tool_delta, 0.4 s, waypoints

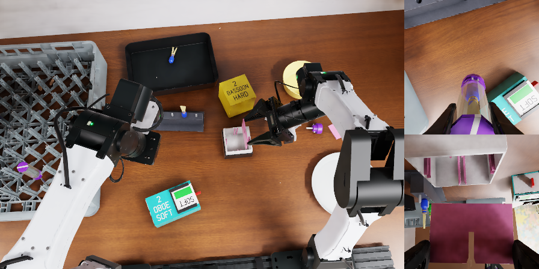R 112 792 317, -81 57 -12, 11 -6 -99, 65. L -140 707 245, 6 97 25, 96 1 -27, 26. Camera 915, -1 93 36, 100 1 0

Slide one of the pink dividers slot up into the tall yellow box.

R505495516498495503494 L500500500500500500474
